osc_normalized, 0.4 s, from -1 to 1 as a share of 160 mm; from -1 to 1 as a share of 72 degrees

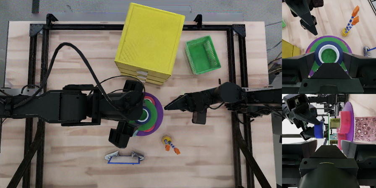R -3 -103 157, -25 97 0, -1 0 -100, 53. L -27 -6 197, -17 -58 -80, -96 27 1, 58. Camera 1 3 699, 8 -2 -100, 0 -100 2

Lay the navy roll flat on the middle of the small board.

[0.000, 0.000, 0.000, 0.000, 0.000, 0.000, -0.36, -0.007, 0.001, -0.093, 0.000, 0.000, 0.000, -0.13]
